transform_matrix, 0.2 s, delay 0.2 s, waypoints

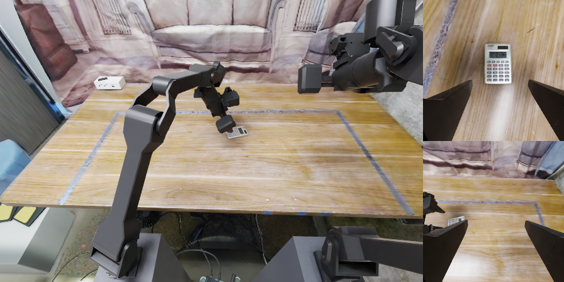R 351 -252 288, 76 -1 -65, 0 -100 1, 86. L 460 -12 62, 12 -42 -90, -96 -27 0, 81. Camera -97 27 547, 69 3 -72, 2 -100 -2
right matrix: 0.646 -0.002 0.763 0.351 0.008 -1.000 -0.009 -0.252 0.763 0.011 -0.646 0.288; gripper: 0.086
left matrix: 0.239 -0.963 0.122 0.460 -0.866 -0.268 -0.423 -0.012 0.440 -0.004 -0.898 0.062; gripper: 0.081

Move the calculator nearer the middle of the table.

right matrix: 0.646 -0.005 0.763 0.350 0.004 -1.000 -0.009 -0.252 0.763 0.009 -0.646 0.289
left matrix: 0.238 -0.964 0.119 0.464 -0.866 -0.266 -0.423 -0.026 0.439 -0.002 -0.898 0.029; gripper: 0.079
